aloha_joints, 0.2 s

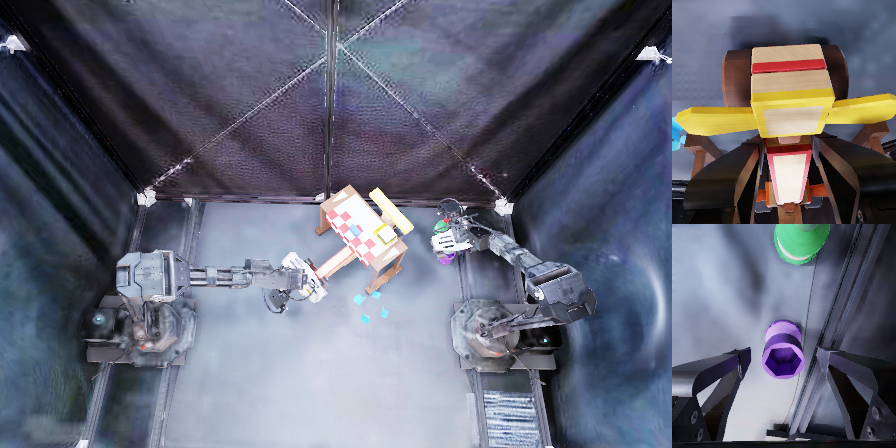R joints -70 -7 45 0 51 9, 241 -376 49, 2 0 -100, 21 -98 0, 60. L joints 14 14 22 27 29 132, 157 18 59, 32 -38 -87, 77 64 0, 31. Camera -228 6 1245, 42 -3 -91, 1 -100 3
[0.238, 0.247, 0.383, 0.479, 0.509, 2.305, 0.51, -1.214, -0.123, 0.785, -0.002, 0.893, 0.157, 0.99]

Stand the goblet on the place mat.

[0.238, 0.247, 0.383, 0.479, 0.509, 2.305, 0.30, -1.211, -0.123, 0.791, -0.002, 0.891, 0.169, 1.00]
